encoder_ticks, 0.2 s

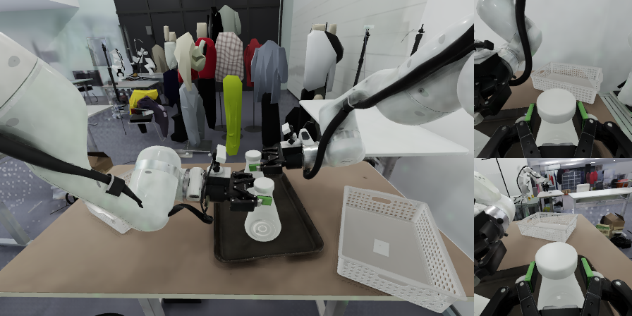R joints 11 26 0 -110 95 106 -134, 607 -57 140, 6 99 -12, 100 -6 0, 65. L joints -25 13 -9 -127 -112 119 146, 439 -96 142, 1 -99 -12, -100 -1 1, 63. Camera -7 -37 487, 88 4 -47, 2 -100 -4
2174,2341,2053,800,3124,3249,528,65,1768,2194,1945,597,770,3398,3708,63

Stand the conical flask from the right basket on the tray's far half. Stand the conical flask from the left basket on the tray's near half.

2158,2316,2045,784,3108,3232,539,82,1783,2157,1954,570,790,3383,3690,82
